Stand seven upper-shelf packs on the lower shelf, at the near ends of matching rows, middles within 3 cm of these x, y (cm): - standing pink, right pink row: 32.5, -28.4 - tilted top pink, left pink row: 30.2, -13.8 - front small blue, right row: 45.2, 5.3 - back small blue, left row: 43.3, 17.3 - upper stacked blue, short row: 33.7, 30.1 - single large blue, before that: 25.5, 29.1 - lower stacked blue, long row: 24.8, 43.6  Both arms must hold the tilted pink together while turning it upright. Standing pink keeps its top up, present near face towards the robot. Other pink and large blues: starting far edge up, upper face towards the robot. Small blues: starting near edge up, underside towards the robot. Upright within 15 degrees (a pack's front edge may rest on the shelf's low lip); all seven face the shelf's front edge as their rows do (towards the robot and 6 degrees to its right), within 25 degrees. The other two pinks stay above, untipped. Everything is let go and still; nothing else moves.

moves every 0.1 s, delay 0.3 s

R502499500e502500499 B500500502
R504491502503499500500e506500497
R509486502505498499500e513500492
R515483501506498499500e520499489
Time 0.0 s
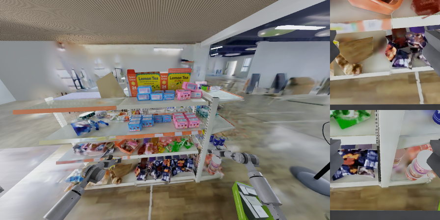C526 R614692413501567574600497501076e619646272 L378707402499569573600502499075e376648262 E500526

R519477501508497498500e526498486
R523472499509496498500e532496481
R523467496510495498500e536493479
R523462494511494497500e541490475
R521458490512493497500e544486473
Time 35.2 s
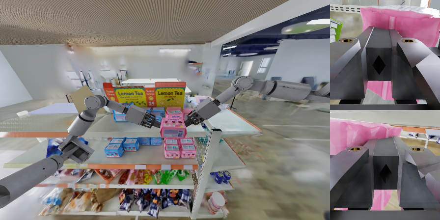C526 R526587366433573515574566511000e655527329 L492586365588547498547412503000e370597337 E500526

R492509497 L496512497501500499500
R493509498501500502500 L496512498
R493510498 L496513498501501500500
R493511499501500501500 L496513498
R493510499502500501500 L497512498
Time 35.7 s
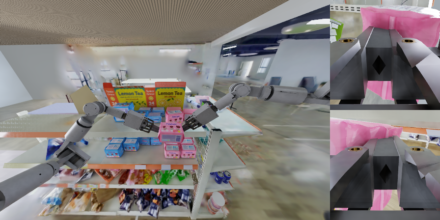C526 R523594364432572516574567512000e655529330 L489594364589546499546411501000e366604333 E500526

R494510498 L497512498501500500500
R494510498501499502500 L496512498
R493511498 L496512498
R493510499 L496513498501500500500
R494511499502500501500 L496513498
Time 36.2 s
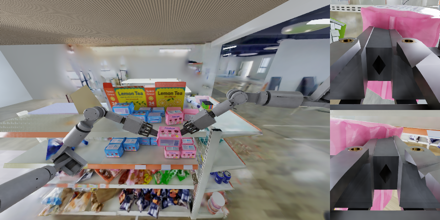C526 R521600364432571517573567514000e654531331 L487600363589546499546411500000e363608329 E500526

R494510498 L496512498501500499500
R493510499 L497512498
R493511499501500502500 L496513498501500500500
R493511498 L496513498
R494510498 L497512498501500500500
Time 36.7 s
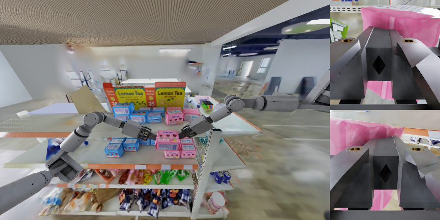C526 R519607363431570519572567516000e652534333 L485607362589546500546411499000e360612324 E500526

R494510499501500501500 L497512498
R493510499 L496512498502500499500
R493510498502500502500 L496512498
R494511498 L496512498
R494511499501499501500 L496512498501500500500
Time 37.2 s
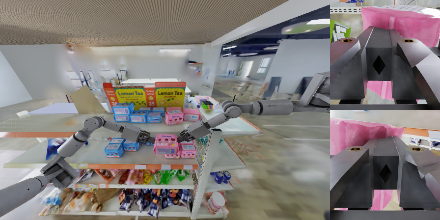C526 R516614363430569520572568517000e650536335 L483614362589546502546411497000e358616319 E500526

R494510499501499501500 L497512498
R494511499502500502500e493499503 L497512498502501500500
R493511498e492498503 L496512498
R494510499503499501500 L496512498503500499500
R494511500505499502500 L497512499504500499500
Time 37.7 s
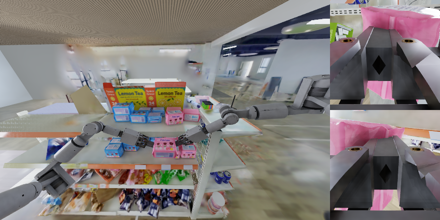C526 R511620366429567522570569519000e645538340 L477620365589546502546411494000e352618318 E500526

R494511500505499502500 L497513499504500500500
R495511500505499502500 L497513499504500500500
R495511500505499502500 L497512499504500500500
R495512500504499502500 L498512499504500500500
R495511500504499502500 L498512499505501500500
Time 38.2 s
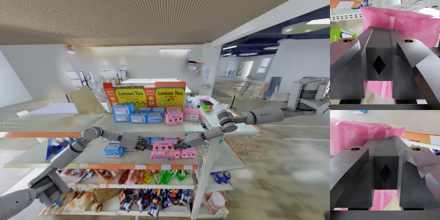C526 R509627366427564526569569524000e643542342 L475627365589545505545412488000e350621312 E500526

R495511500506499503500 L497513499506501500500
R496512501508499503500 L498513500507500500500
R496513502509498503500 L498512501508500499500
R496512501508498503500 L498512501508500499500
R497512501508498503500 L499512501508500500500
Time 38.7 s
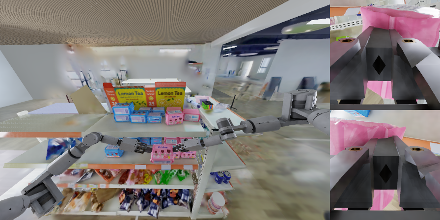C526 R507635367424557532565567534000e644557341 L473634366589544511545414477000e348625305 E500526

R497512502509498503500 L498513501509500500500
R496512502509498503500 L498512501509500500500
R496512501509498503500 L499512500509500500500
R497512501509498503500 L499513501509501500500
R497513501509498503500 L498513501508501500500
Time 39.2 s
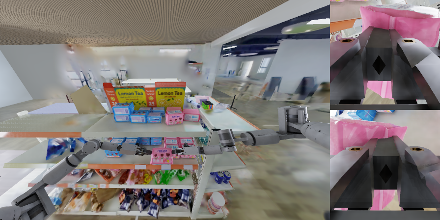C526 R506641368421549538561564547000e646573338 L472640367589542517545418464000e347628298 E500526

R497513501509498502500 L498512501508500500500
R497513500508498502500 L499513501509500499500
R497512501508498502500 L500513501509500499500
R498512501508498502500 L499512501507500500500
R498512501508498501500 L499512502507500500500
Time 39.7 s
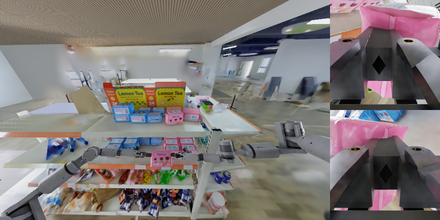C526 R504648370418539542557556559000e648589331 L471648368590538524544426449000e346631290 E500526

R498514500508498501500 L500513502508500500500
R498513501508499501500 L500513502507500500500
R498513500507499501500 L500513501507500500500
R498513501507499501500 L501512502507500500500
R498513501507499500500 L501513502506500500500
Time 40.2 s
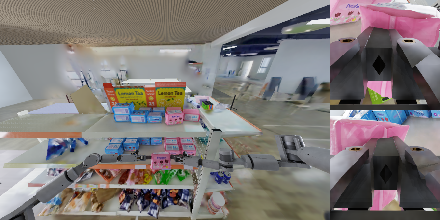C526 R504655371416531545555548569000e649603322 L470655370590534529544435439000e347634284 E500526

R499513500507499500500 L501512502506500500500
R498512501507499500500 L500512502507500500500
R499514500506499500500 L500512502506500499500
R499513501507499501500 L501512502506500499500
R499513501507500500500 L502512503506500500500
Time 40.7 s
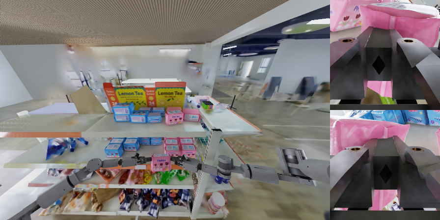C526 R503662373416524548554539575000e647616311 L470662371590530533545444430000e349636280 E500526

R499513501507500500500 L501512503506499500500
R499512502507500500500 L501512503507499500500
R499513501506500500500 L501513502506500500500
R499512503509501500500 L501511505508500500500
R499512505511503500500 L502510507510499499500
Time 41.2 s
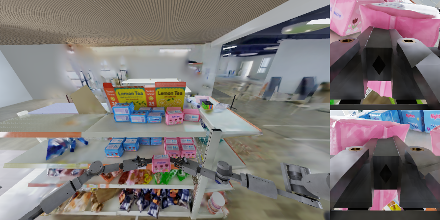C526 R503668375416518551554528580000e641629297 L470669373589525538545454424000e353639276 E500526

R499511505510503500500 L502509506510499499500
R499507507513505500500 L502506509512499500500
R499504509515507500500 L502502511514498500500
R498502505508505501500 L502500506508499499500
R499502504506504501500 L502500506507499499500
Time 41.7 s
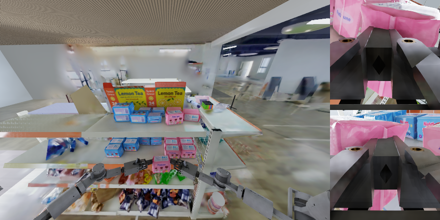C526 R503673379418507557558508581000e626641279 L470674377588517543547471416000e362642272 E500526

R499501507510504500500e469504488 L501499509510499500500
R499501506508504501500 L501500507508499499500
R499501506503502501500 L502499507504500499500
R498501506 L502500507
R498500506501501500500 L502499507501500500500
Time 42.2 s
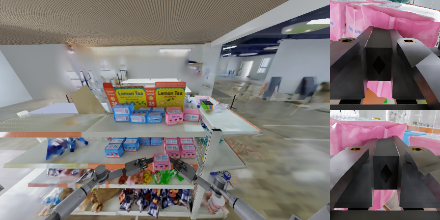C526 R503675382424497565565495576000e609646268 L470675382587508548549487414000e370645272 E500526

R499501506 L501499506
R499501505501500500500 L501499505
R499500504 L502499505501500500500
R499500504 L502499504
R498501503501500500500 L501499504
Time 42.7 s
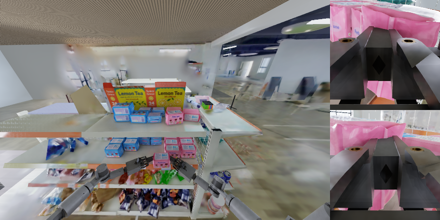C526 R504676386425496566566495575000e604646269 L470676385587508548549488414000e373645274 E500526

R498500502 L501499503
R499500502 L501499502501501499500
R499500502501500499500 L501499503
R499500502 L502498503
R499500502 L502499502
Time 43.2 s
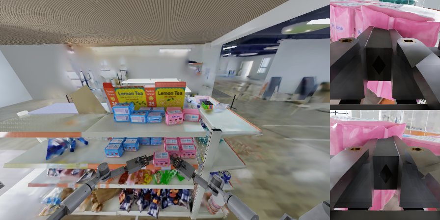C526 R504676388425495566566494575000e602646271 L470676388587507548549489413000e374645277 E500526

R498500502 L501499503501500500500
R498500502501500500500 L501499503
R499501502 L501499502
R499501502 L501499502
R499500502 L502499502
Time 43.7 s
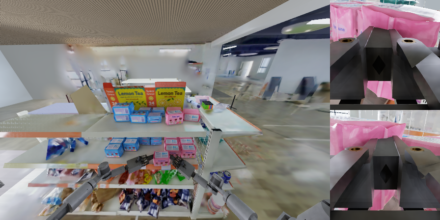C526 R504676390426495567567493574000e601646272 L470676389587507549549490414000e375645279 E500526

R499500502501500500500 L502499503
L501499502
hold
Re503499504 L501499499
Re503499504 L501498499
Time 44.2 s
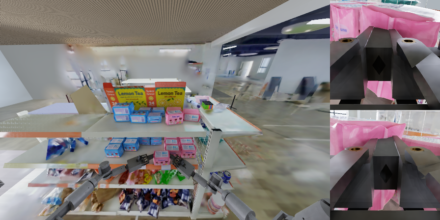C526 R504676391426494567567493574000e600645274 L470677391587507549549490413000e376644280 E500526

L502498499
hold
hold
hold
hold
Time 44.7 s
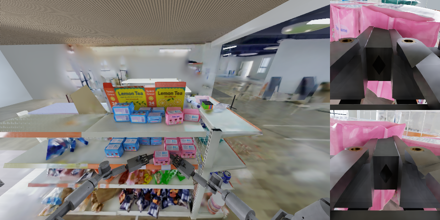C526 R504676391426494567567493574000e600645275 L470676391587506549549490413000e376644281 E500526

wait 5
R498506500 L501505501
R498512502 L501511502
R498513502 L501512502
R498509501 L501509501
R504505500 L496503500
R510502499 L491500499
R512501499 L489500499
R508501499 L492500500
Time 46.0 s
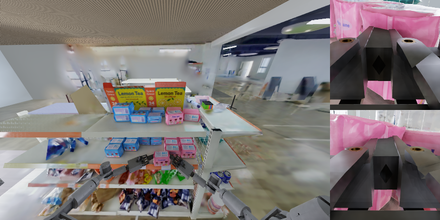C526 R504679393426492566567492574000e598645277 L470680392587505549549489413000e378644283 E500526

R504500495 L496499496
R502499492 L498498492
R502500491e509501495 L498499492
R502500492e509501496 L498499493
R503500493 L498499493
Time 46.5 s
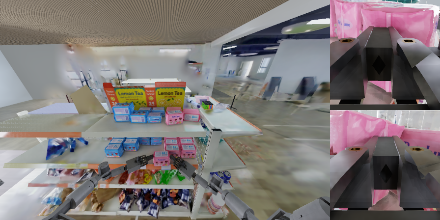C526 R506680390425493566566492574000e601645275 L467679390588505548548490413000e376644282 E500526

R502500494 L498500493
R501501494 L499500494
R501500495 L499500495
R501500495 L499499495
R501500496 L499499496
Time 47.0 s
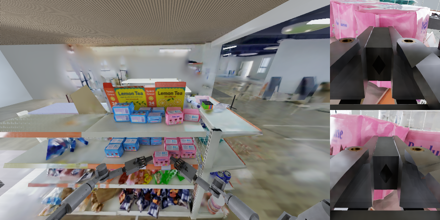C526 R507679387425493566566492575000e604646272 L466679387588505548548490413000e374645278 E500526

R501500496 L499500496
R501500496 L499500497
R501501497 L499499497
R501501497 L500499496
R501500497 L500500497
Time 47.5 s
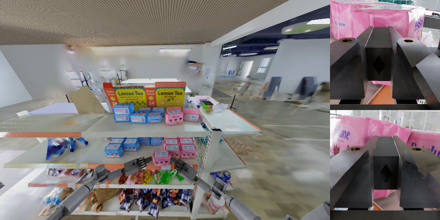C526 R507679384425493566566492574000e605646270 L465679385588505548548490413000e374645275 E500526

R501500496 L499500497e494499498
R501500496 L499499497e494499498
R501500497 L499499497
R501500497 L499499497
R501500497 L500499496
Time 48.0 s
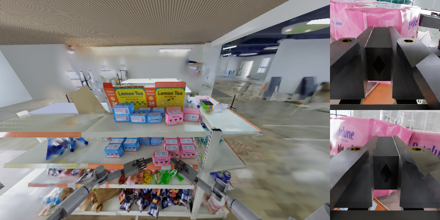C526 R508679383425493566566492574000e605646268 L465679383588505547548490413000e373645274 E500526

R500500497 L500499497
hold
hold
hold
hold
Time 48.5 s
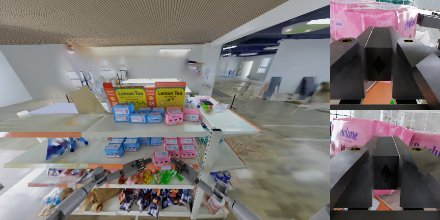C526 R508679382425493566566492574000e608646268 L465678382588505548548490413000e370645273 E500526

R501497504495500500500 L497497497493502500500
R502494509490500500500 L494494494486503500500
R503492510489500499500 L492493493484504500500
R503492509489500499500 L492493492484504500500
R503490505490499499500 L494491493487503500500
R503488501491498499500 L496489494489503499500
R503487500492497500500 L497489494489503499500
